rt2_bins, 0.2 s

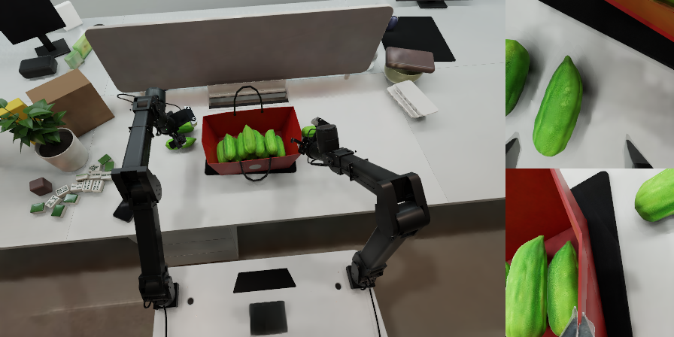R 457 -186 110, 71 28 -65, -15 -84 -53, 3. L 537 266 122, 28 -18 -94, -90 -39 -19, 66. Camera -99 29 918, 50 -3 -86, -9 -100 -2

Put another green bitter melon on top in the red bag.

0 128 128 128 128 128 128 255 139 146 107 143 122 98 67
